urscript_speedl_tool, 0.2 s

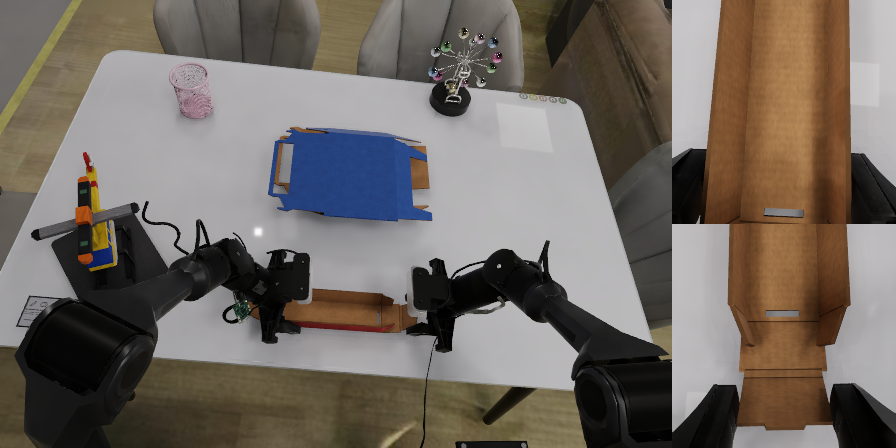R 210 773 275, -46 89 2, 4 0 100, 46. L -6 791 289, 50 86 2, -4 5 -100, 66. Camera 814, 8 86 51, 100 -9 0

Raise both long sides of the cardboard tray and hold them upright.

speedl(in_tool([0.000, 0.000, 0.000, 0.00, 0.00, 0.00]), a=5) # right
rq_move(253) # right
speedl(in_tool([0.002, 0.000, 0.000, 0.00, 0.00, 0.00]), a=5) # left
rq_move(88) # left
